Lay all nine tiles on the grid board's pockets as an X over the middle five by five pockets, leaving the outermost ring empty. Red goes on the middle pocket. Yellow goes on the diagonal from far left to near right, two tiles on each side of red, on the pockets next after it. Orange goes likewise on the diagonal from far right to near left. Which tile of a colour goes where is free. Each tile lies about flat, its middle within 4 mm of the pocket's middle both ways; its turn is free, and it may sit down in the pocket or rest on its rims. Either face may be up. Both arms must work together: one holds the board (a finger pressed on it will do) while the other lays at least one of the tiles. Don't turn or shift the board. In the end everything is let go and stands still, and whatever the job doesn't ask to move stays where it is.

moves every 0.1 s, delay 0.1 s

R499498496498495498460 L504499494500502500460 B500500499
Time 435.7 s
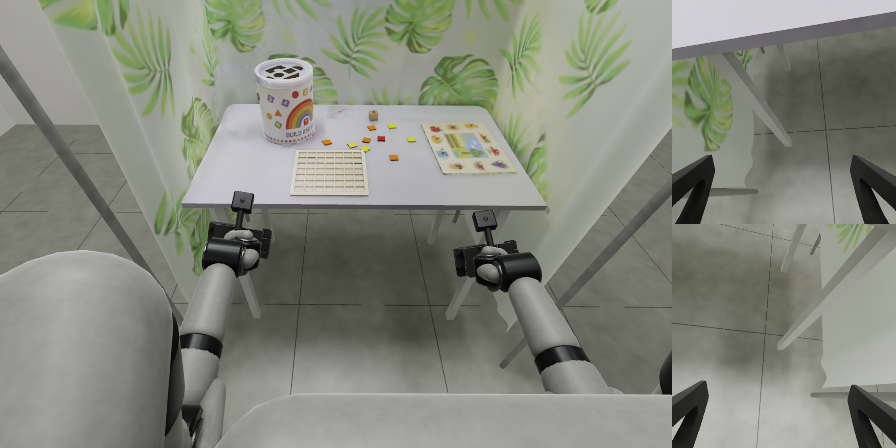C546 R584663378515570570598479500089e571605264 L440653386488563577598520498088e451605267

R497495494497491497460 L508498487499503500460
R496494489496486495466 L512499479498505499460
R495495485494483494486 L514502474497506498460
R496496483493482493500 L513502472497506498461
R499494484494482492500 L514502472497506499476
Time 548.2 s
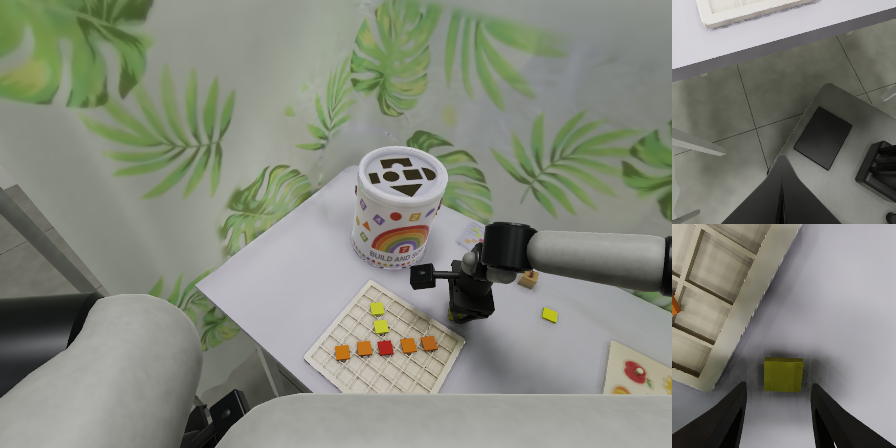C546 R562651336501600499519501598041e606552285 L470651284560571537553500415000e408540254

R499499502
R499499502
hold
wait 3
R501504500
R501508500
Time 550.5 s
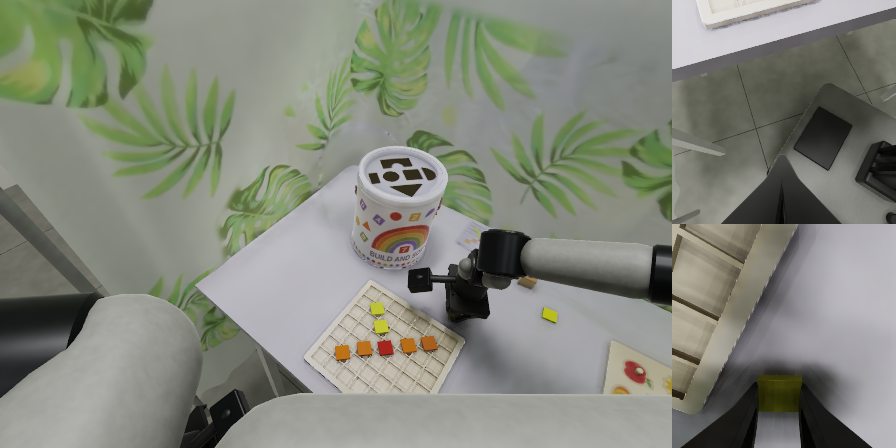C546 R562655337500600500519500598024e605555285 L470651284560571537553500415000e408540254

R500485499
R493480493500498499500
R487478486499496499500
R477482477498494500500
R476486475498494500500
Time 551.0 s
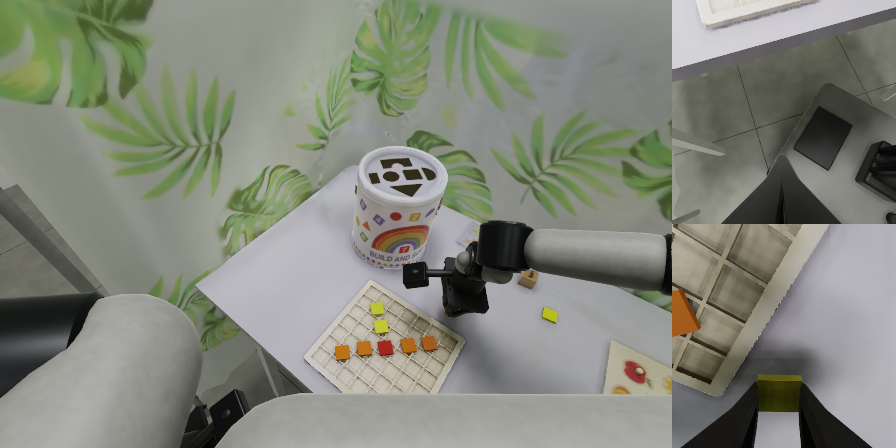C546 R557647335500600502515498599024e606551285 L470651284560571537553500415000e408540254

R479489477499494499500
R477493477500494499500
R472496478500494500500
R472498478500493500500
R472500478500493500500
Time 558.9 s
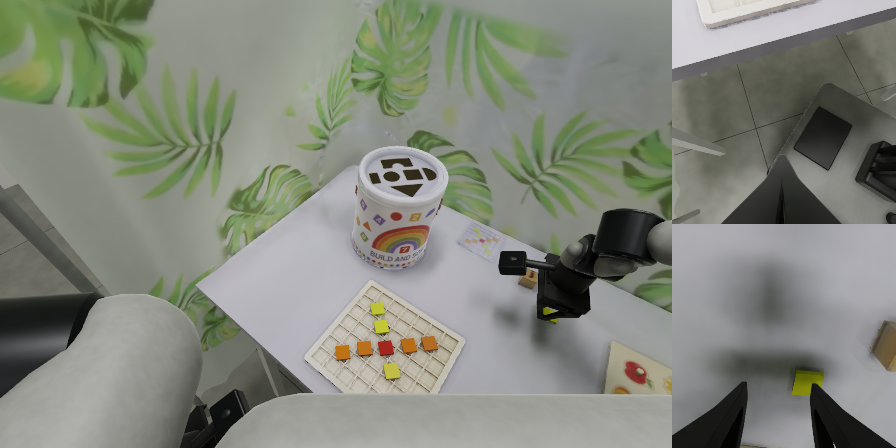C546 R600644334501600501542498591040e616536271 L470651284560571537553500415000e408540254

R526502508499506500500
R520501506499505501500
R514502504499504501500
R507501502
R500505501
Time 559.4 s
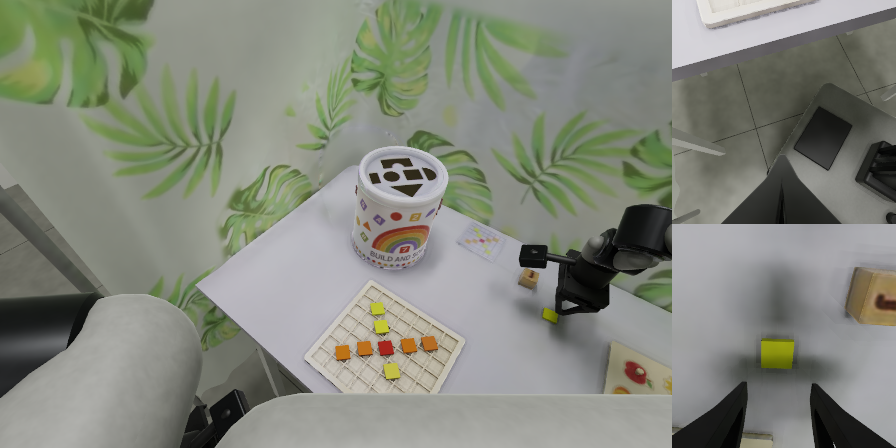C546 R611645337502600501549498587040e616537272 L470651284560571537553500415000e408540254

R497507501
R498508500
R499507500
R500506502
R499506502
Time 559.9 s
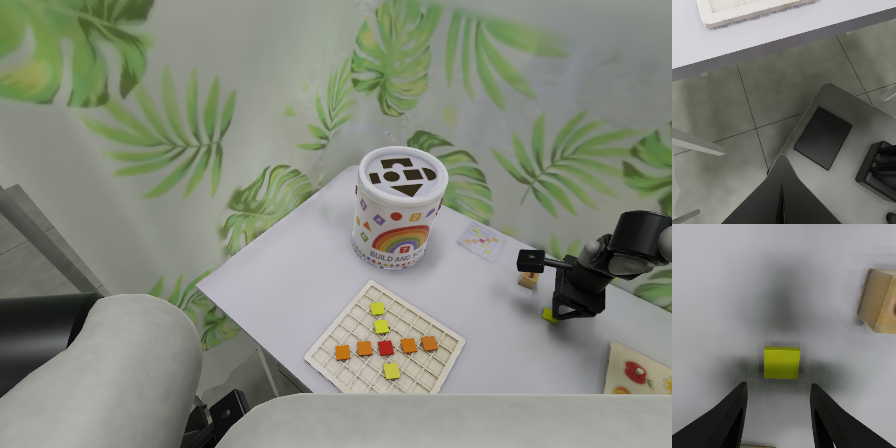C546 R611648336501600499550500587040e616539273 L470651284560571537553500415000e408540254

R499507502
R500504502
R500501503
R501498503
R501498503
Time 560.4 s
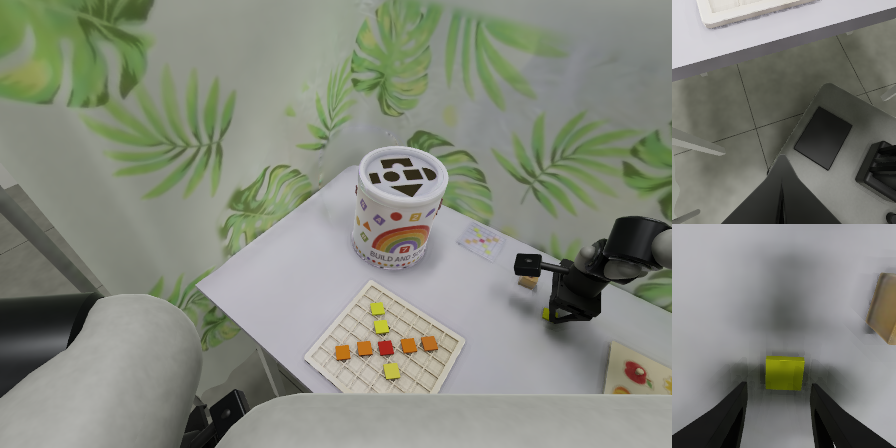C546 R610651336500600499550501587040e616541273 L470651284560571537553500415000e408540254

R501498503
R501498503
R501499502
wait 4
R501504500
R501508499500501500500
R500511499
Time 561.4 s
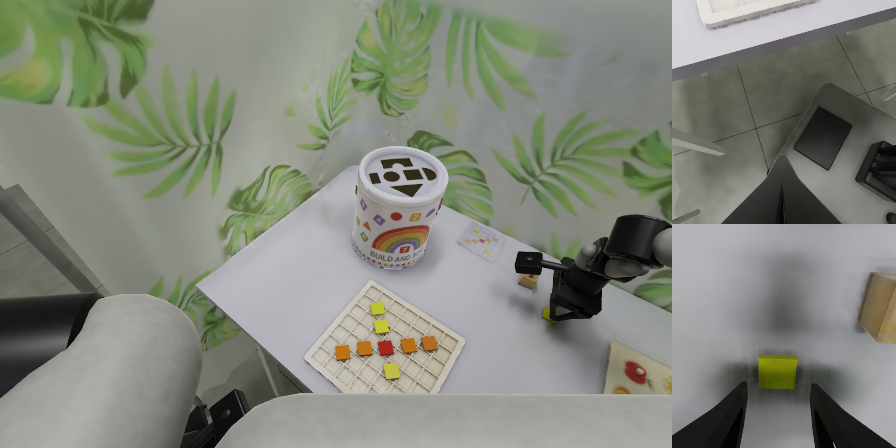C546 R611651337501600500550500587040e615541273 L470651284560571537553500415000e408540254

R497511498
R497508500
R498505500
R498504500
R498504500
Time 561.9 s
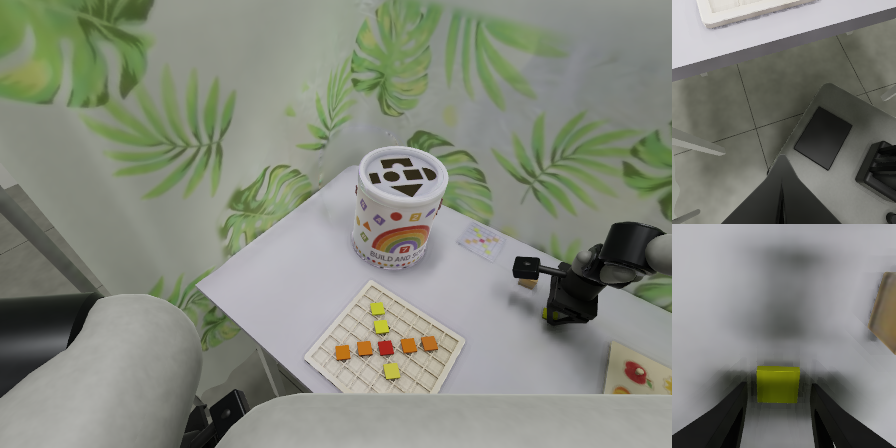C546 R611654336501600499551500586040e615544274 L470651284560571537553500415000e408540254

R498503500
R499502500
R499501500500500501481
R499501500500500500481
R499501499500500500490
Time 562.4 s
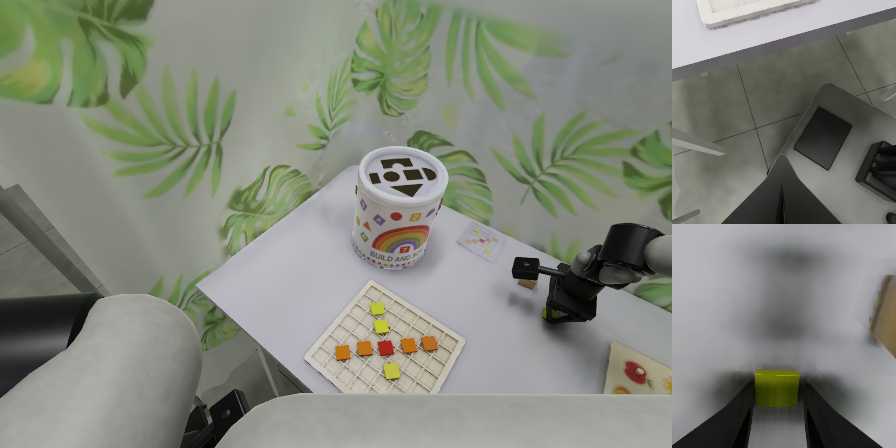C546 R611655337500600500551500586028e615544274 L470651284560571537553500415000e408540254

R499501499
R499501499
hold
R499494499
R499487499
R490480496500497500500
R485475491500495499500
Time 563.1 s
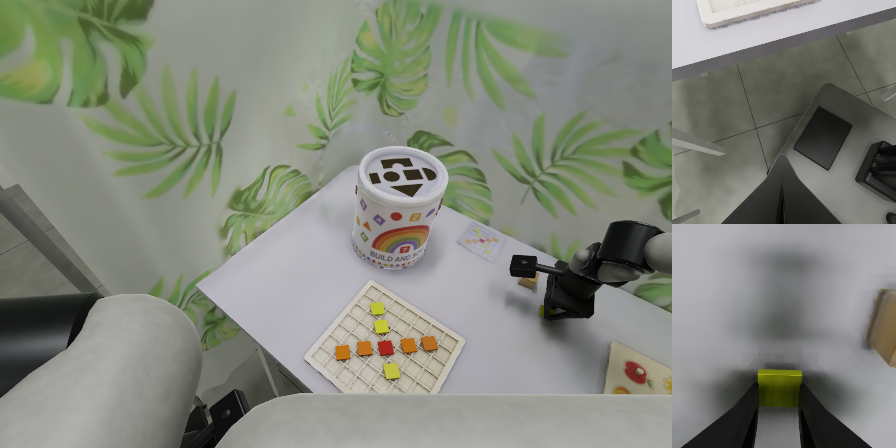C546 R609652337500600501549500587024e615543274 L470651284560571537553500415000e408540254

R475480486500494500500
R472484486500494500500
R474487485500494499500
R473491486500493499500
R471495486500493499500
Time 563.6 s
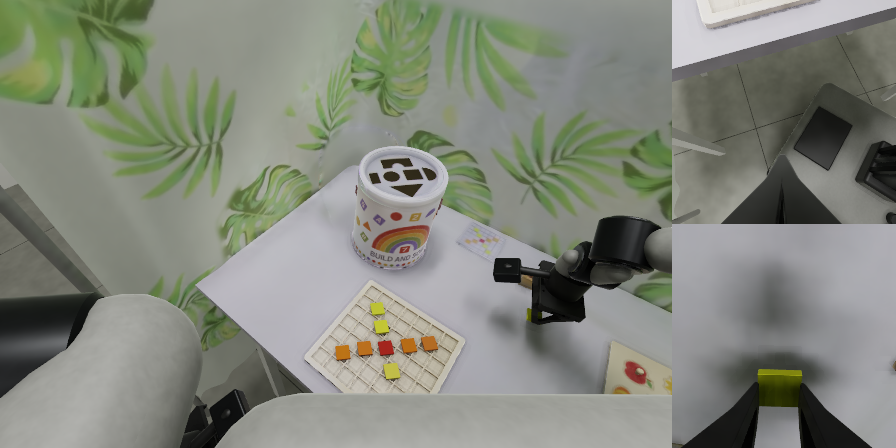C546 R595645330499600500539500592024e616536271 L470651284560571537553500415000e408540254

R471497486500494499500
R470498485500493500500
R467498486501492500500
R468498486501493500500
R467499486500493500500
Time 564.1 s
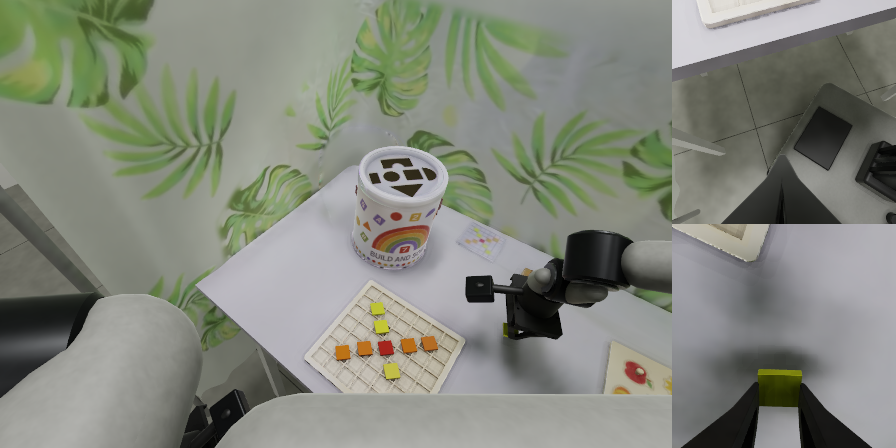C546 R580644322500600500528500596024e615537271 L470651284560571537553500415000e408540254

R467498487500493499500
R467498487500493500500
R466498486501492500500
R468499486501493499500
R466499485500493500500
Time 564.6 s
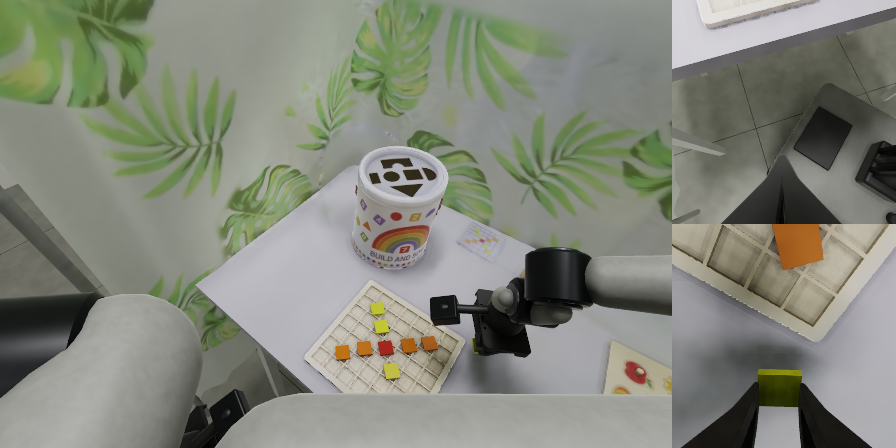C546 R564644315500600500516500599024e613541275 L470651284560571537553500415000e408540254

R465499487500492501500
R466500484500492500500
R466499485500493500500
R465500484500493500500
R465501484500492500500
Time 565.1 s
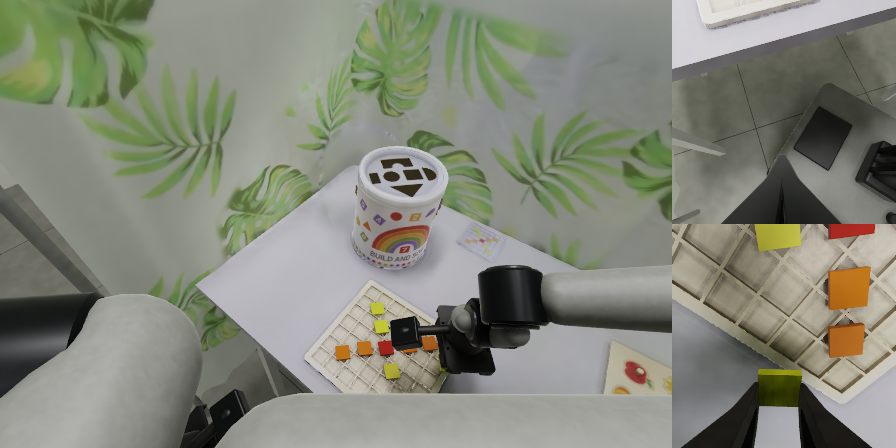C546 R548644308501600500504500600024e608548281 L470651284560571537553500415000e408540254

R465501483500492501500
R467501485500493501500
R471502486500494500500
R476503488500494500500
R482503491500495500500
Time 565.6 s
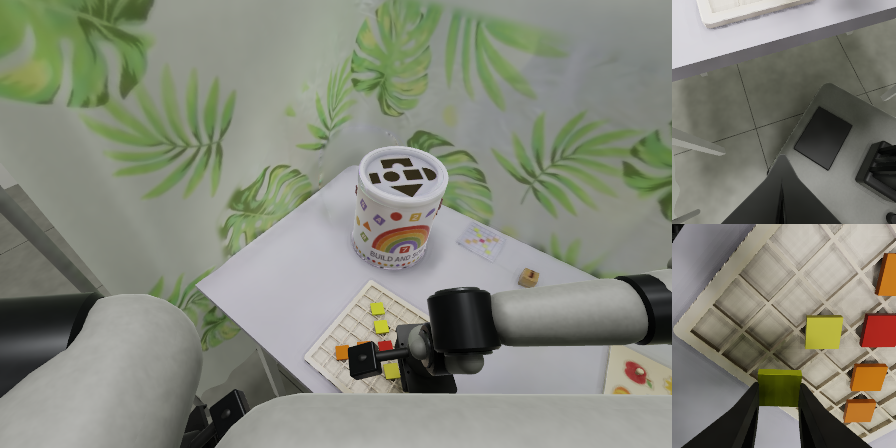C546 R532644300499600500492500600024e600557288 L470651284560571537553500415000e408540254

R488502494501497499500
R494506497
R499509498e494500505
R503510500e496497505
R500507501
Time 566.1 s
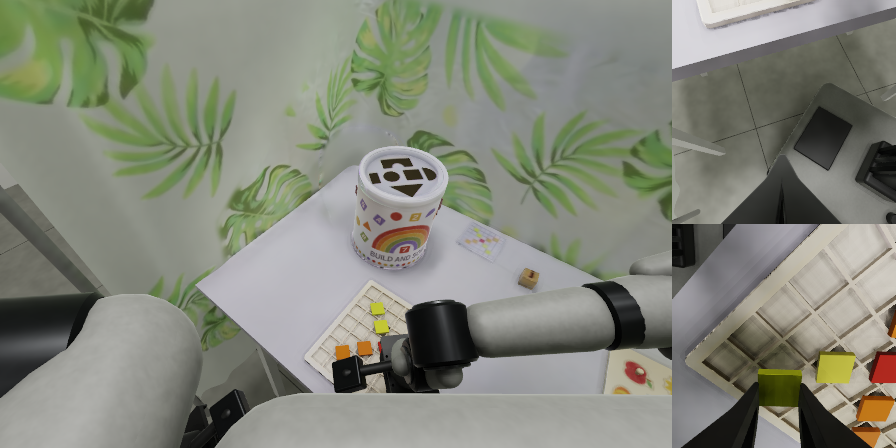C546 R528647298500600500489500599024e596561290 L470651284560571537553500415000e408540254

R499506503
R499507500
R499508500
R499505499499499500507
R500502499
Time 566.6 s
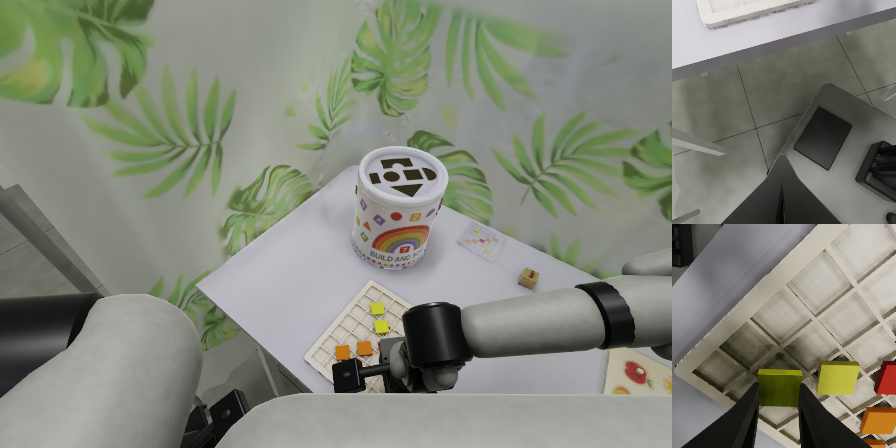C546 R527650299501600500489500599024e595561291 L470651284560571537553500415000e408540254

hold
hold
hold
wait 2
R502503499
R503505500
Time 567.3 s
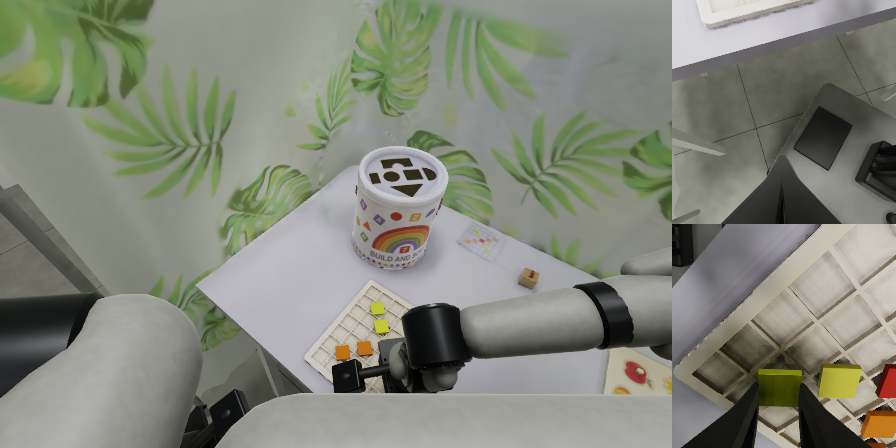C546 R527651298500600500488500599024e594561291 L470651284560571537553500415000e408540254

R503505500
R502504500
R501503499
R501503499
R501502499
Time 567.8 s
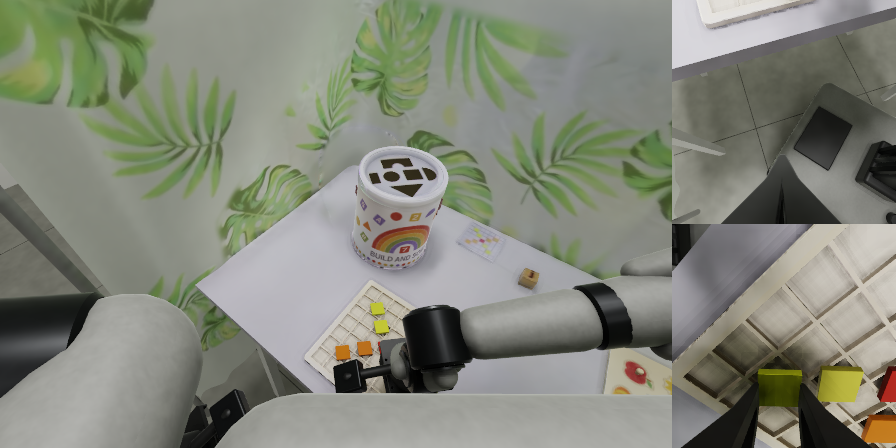C546 R528652299501600501488499599024e594561291 L470651284560571537553500415000e408540254

hold
R500501499500501501514
R501501499500501500511
R500500500501500500507e499498502
hold
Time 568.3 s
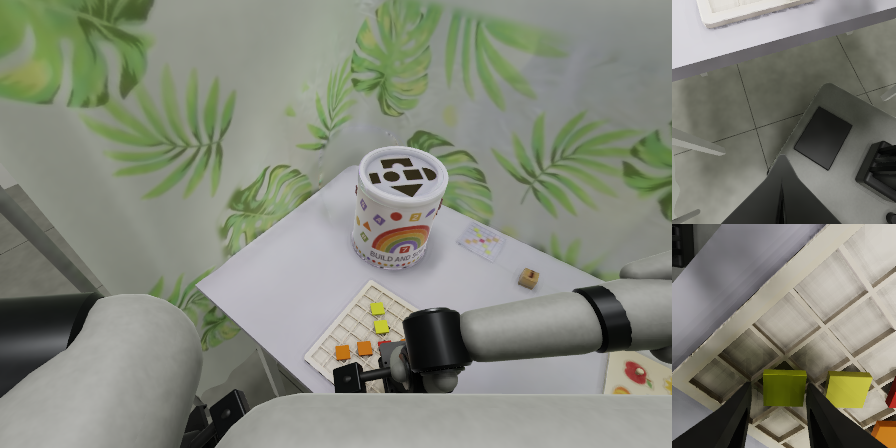C546 R528653298500600500488500599035e594562291 L470651284560571537553500415000e408540254

R501500502
hold
R499493501
R499486501
R494479508
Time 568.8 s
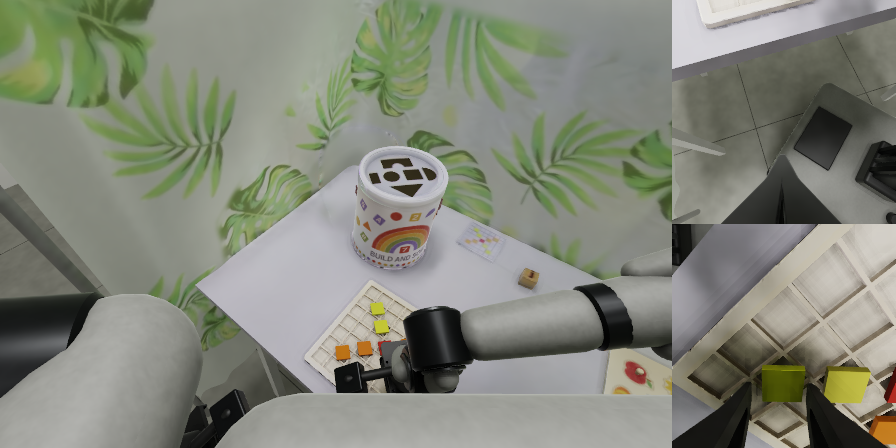C546 R528652298500600500488500599035e594561292 L470651284560571537553500415000e408540254

R493478516
R487484527
R480490528
R483495525
R484497522e481490515
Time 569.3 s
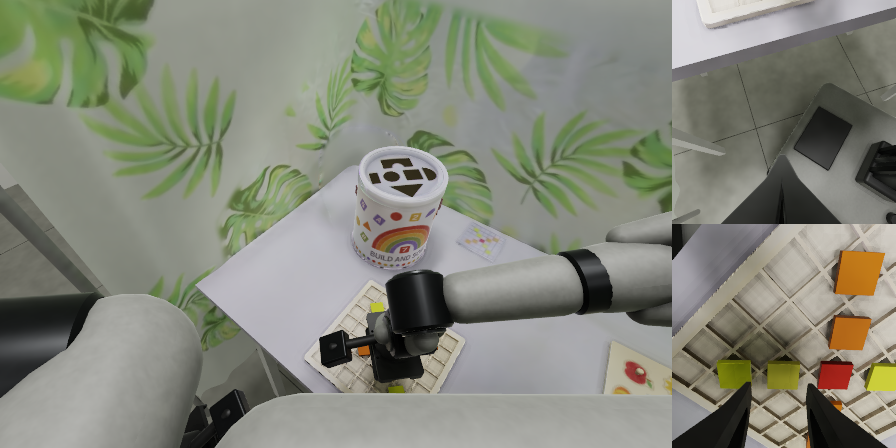C546 R522645308500600502488498599035e590557297 L470651284560571537553500415000e408540254

R484499520e481490514
R485499520
R486499516
R491499510
R495503505
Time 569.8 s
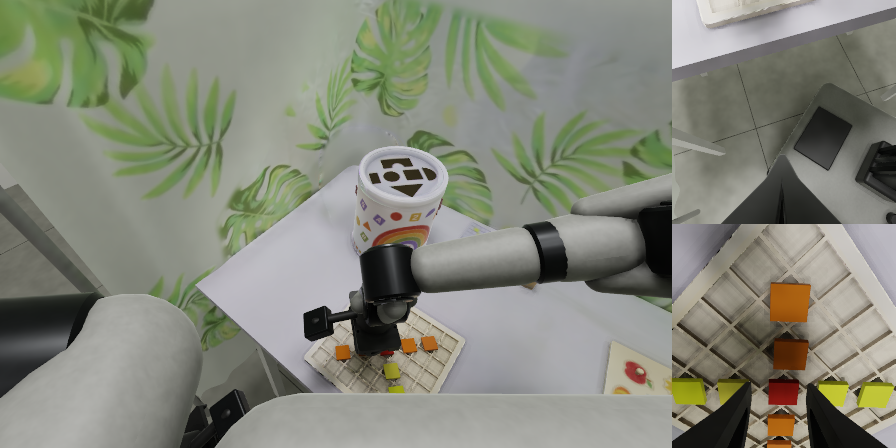C546 R516645317501600501488499599035e582554302 L470651284560571537553500415000e408540254

R498507502
R499509499
R499508497
R498507498
R499508499
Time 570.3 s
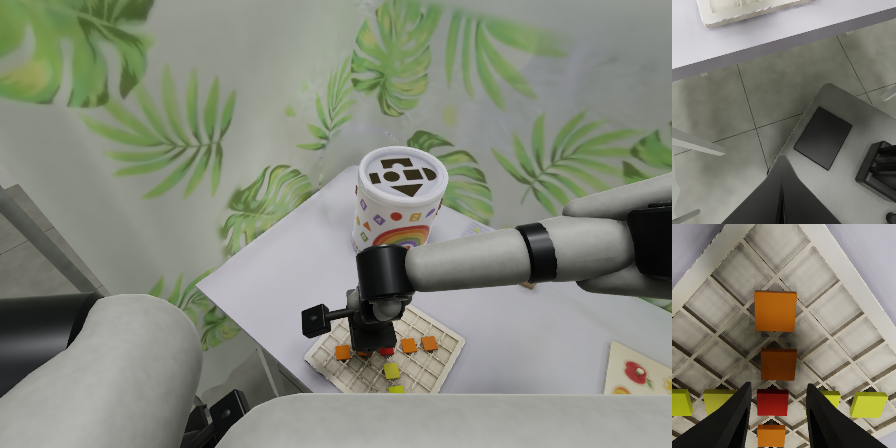C546 R515647319500600501489499599035e581555302 L470651284560571537553500415000e408540254

R499508498e496500502
R500506497e497498502
R499502497
hold
hold
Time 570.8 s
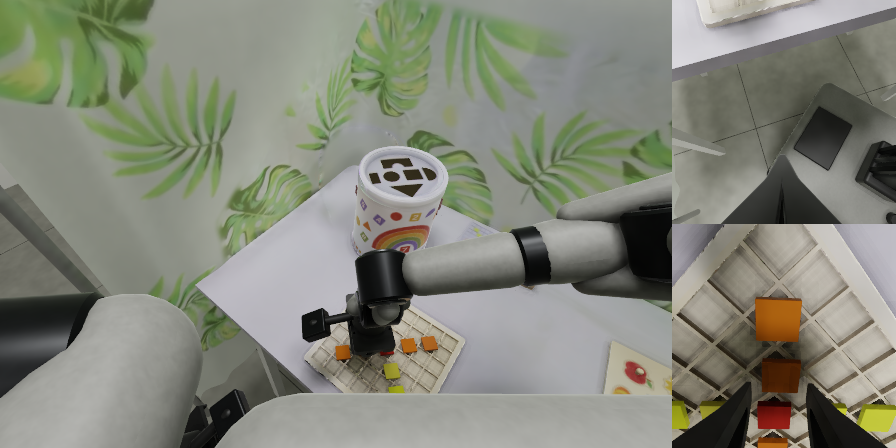C546 R515650319500600501488499599035e580556302 L470651284560571537553500415000e408540254

hold
hold
hold
hold
hold
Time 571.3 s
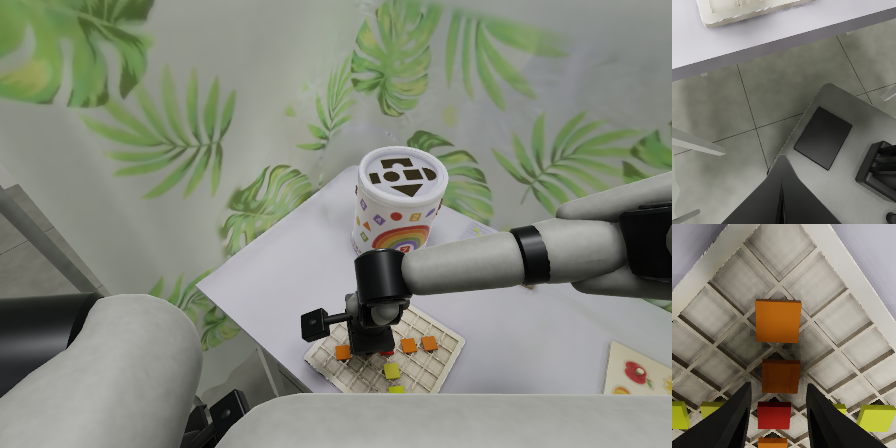C546 R514649319500600501488499599035e580556302 L470651284560571537553500415000e408540254

R501503500499501500500
R501505501
R500506500
R498505498
R498503498
R499502499
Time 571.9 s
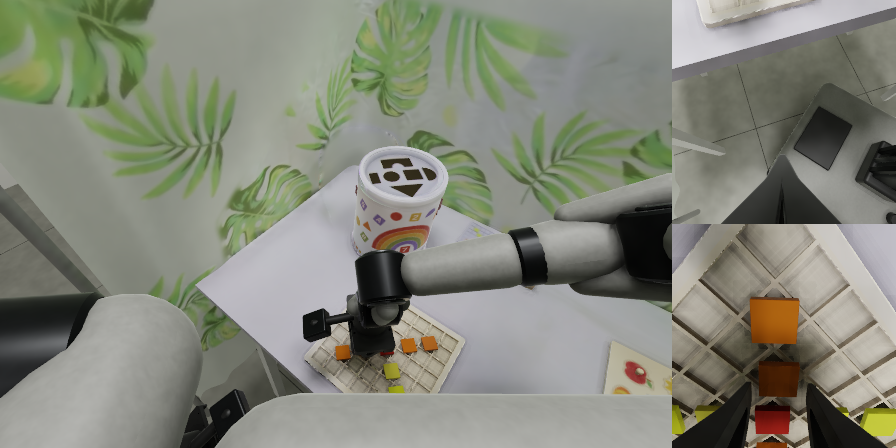C546 R515651319501600500489500599035e579557302 L470651284560571537553500415000e408540254

hold
hold
R499501498
R499501498
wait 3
R500502500
R500503500
R500504500
R500504500
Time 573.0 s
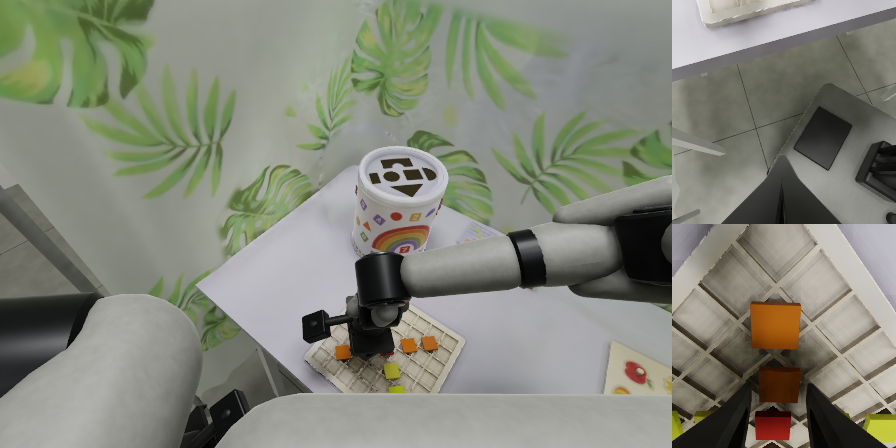C546 R515652319500600500489500599035e579557302 L470651284560571537553500415000e408540254

R500503500
R501502500
hold
hold
R501501501500501500487
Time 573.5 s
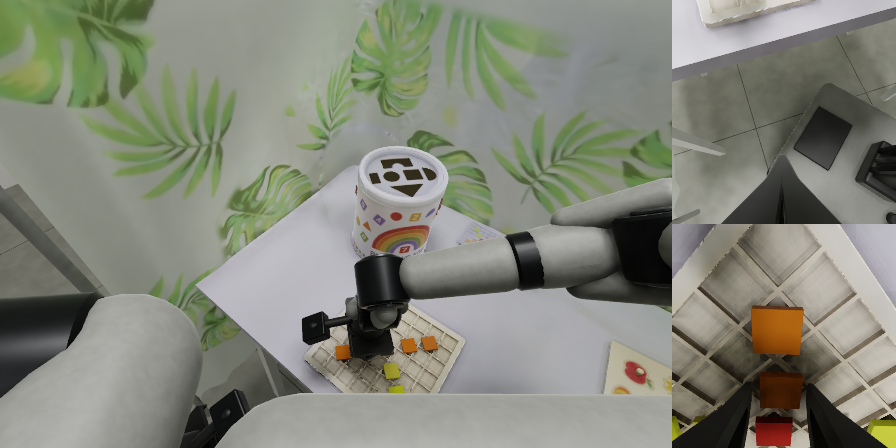C546 R515653319500600500489500599035e579558302 L470651284560571537553500415000e408540254

R501501501500501500487
R501501500500501500493
hold
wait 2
R500493500
R500486500
